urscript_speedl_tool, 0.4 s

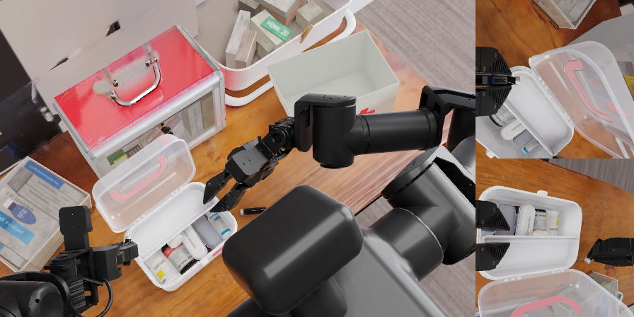R -52 1161 421, -55 78 -30, -64 -16 76, 18. L -229 1139 313, 16 89 43, 98 -18 2, 15. Camera 1305, 0 91 41, 100 0 0

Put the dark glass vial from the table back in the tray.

speedl(in_tool([-0.051, -0.038, -0.081, -0.18, -0.08, 0.46]), a=5) # right
rq_move(180) # right
speedl(in_tool([0.031, 0.037, 0.028, -0.04, -0.02, 0.08]), a=5) # left
rq_move(254) # left
